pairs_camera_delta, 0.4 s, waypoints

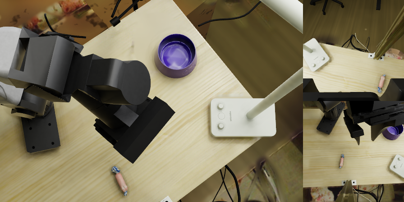R -22 51 718, 54 54 65, -64 76 -10, 42. Camera 853, 0 -22 -98

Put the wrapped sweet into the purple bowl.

position x=-56 y=+73 z=+71 rotation rx=+3.7 ry=-2.6 rz=+25.6 grip=-3
